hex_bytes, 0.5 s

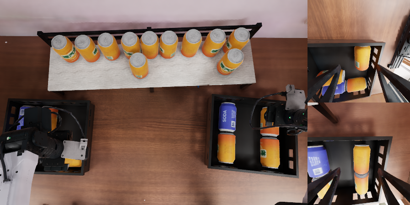R 437 719 85, 11 98 14, 99 -9 -12, 85. L -309 716 -36, 1 99 -15, 1 -15 -99, 80. Camera 849, -1 98 19, 100 1 0

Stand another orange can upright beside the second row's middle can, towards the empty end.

7E67F78A47FC7F97FE1327F68148C47D77F082223F
